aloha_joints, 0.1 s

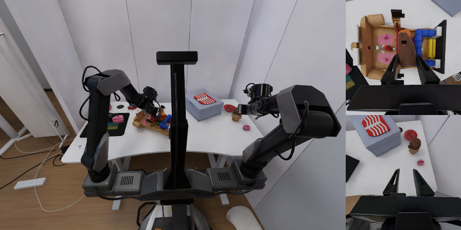R joints -11 60 -25 -2 3 -2, 249 -368 221, 76 -9 -65, -12 -99 0, 34. L joints -33 110 -52 -13 5 -3, 367 107 121, 55 -30 -78, -46 -89 2, 42. Camera -367 25 673, 79 -2 -61, -3 -100 0
[-0.577, 1.922, -0.905, -0.228, 0.092, -0.045, 0.45, -0.194, 1.052, -0.437, -0.040, 0.056, -0.036, 0.37]

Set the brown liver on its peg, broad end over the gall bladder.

[-0.575, 1.933, -0.885, -0.260, 0.096, -0.038, 0.32, -0.194, 1.052, -0.437, -0.040, 0.056, -0.036, 0.38]
